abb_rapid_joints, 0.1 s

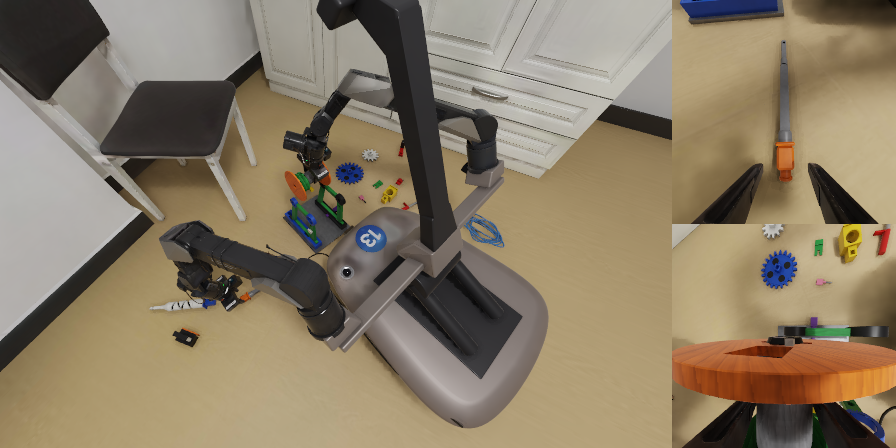R joints 45 144 -112 24 -29 128, 379 -3 274, 24 0 -97, -97 5 -24, 46. L joints 22 164 -94 2 -26 120, 291 446 62, -5 -31 -95, -99 14 1, 45. Camera -182 429 1061, 38 -38 -85, -71 -71 0
T_ROB_R: MoveAbsJ [44.5,144.2,-112.3,24.0,-28.7,128.0], vmax, fine, tool0;
T_ROB_R: g_MoveTo 46.0;
T_ROB_L: MoveAbsJ [22.2,163.6,-93.5,1.8,-26.4,119.9], vmax, fine, tool0;
T_ROB_L: g_MoveTo 44.9;

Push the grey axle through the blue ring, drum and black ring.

T_ROB_R: MoveAbsJ [44.3,144.9,-113.7,24.7,-28.7,128.9], vmax, fine, tool0;
T_ROB_R: g_MoveTo 0.0;
T_ROB_L: g_MoveTo 44.1;
